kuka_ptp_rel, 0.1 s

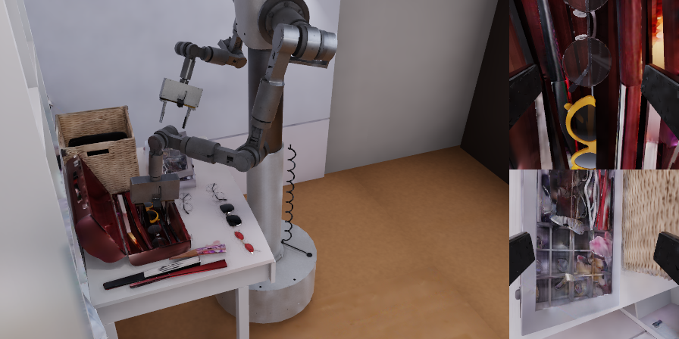R joints 101 -73 -107 -110 31 84 -66, 352 -202 206, 40 35 -85, 91 -5 41, 94. L joints -105 -90 133 -79 -4 85 -137, 501 265 84, 14 1 -99, 99 8 14, 78. Torso joints 428. Base. Camera 551 1779 1303, -23 -79 -56, -96 27 0

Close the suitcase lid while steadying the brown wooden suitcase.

L: PTP_REL {A1 -0.74, A2 0.04, A3 0.39, A4 -2.02, A5 1.02, A6 1.50, A7 -0.63}
L: GRIP(93.8)
